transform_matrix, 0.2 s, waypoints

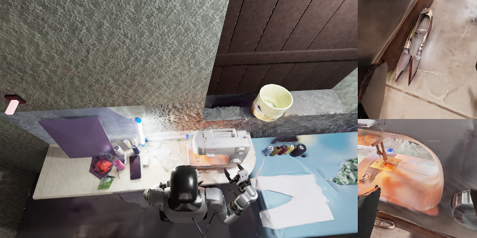R 170 -280 205, 89 38 -26, 38 -92 -4, 80. L 161 -110 29, 36 -76 -53, -90 -43 1, 78. Camera -91 40 1217, 50 -1 -86, 0 -100 1
right matrix: 0.256 0.381 0.888 0.170 0.067 -0.924 0.377 -0.280 0.964 -0.037 -0.262 0.205; gripper: 0.080
left matrix: 0.238 -0.901 0.363 0.161 -0.476 -0.434 -0.765 -0.110 0.847 0.009 -0.532 0.029; gripper: 0.078

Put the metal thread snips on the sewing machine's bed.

left matrix: 0.243 -0.893 0.378 0.163 -0.481 -0.450 -0.753 -0.122 0.842 0.001 -0.539 0.015; gripper: 0.080
